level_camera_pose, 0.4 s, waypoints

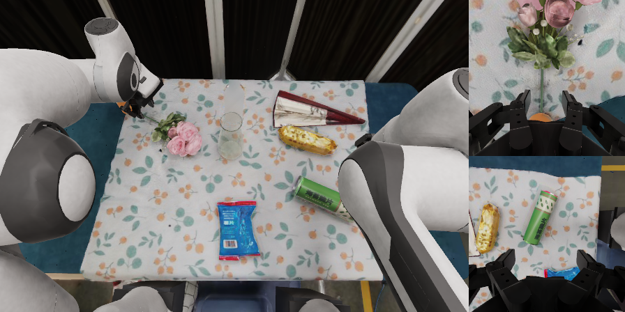R 270 549 161, 2 100 -1, -6 -1 -100, 85. L -290 744 465, -3 100 -1, -51 -2 -86, 45. Camera 854, 0 93 37, 100 -1 0
R567637290502600499494499400085 L427686366497600499449498414045

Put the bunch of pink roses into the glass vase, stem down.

L428690369500600499448499414045
